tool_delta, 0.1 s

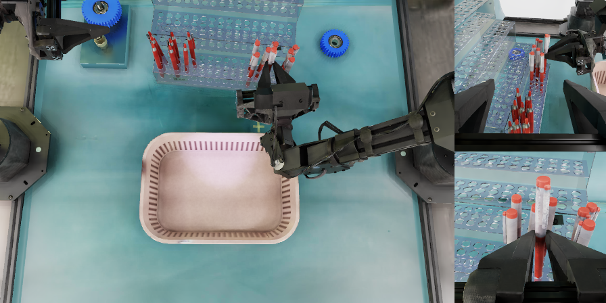R 99 666 315, -9 20 98, 100 0 9, 8. L -187 521 341, 99 13 9, 9 -1 -100, 62. Camera 793, 2 98 21, 100 -2 0

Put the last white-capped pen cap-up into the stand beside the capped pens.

R493501501500500500492 L500500500500500500502
